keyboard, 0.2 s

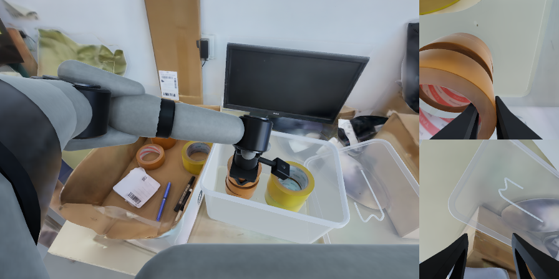R 451 334 200, 0 100 0, -46 0 89, 44. L 92 507 332, -1 100 1, -27 1 -96, 16. Base. Camera 620, 0 72 70, 100 0 0

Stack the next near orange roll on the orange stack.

L> f6 x16
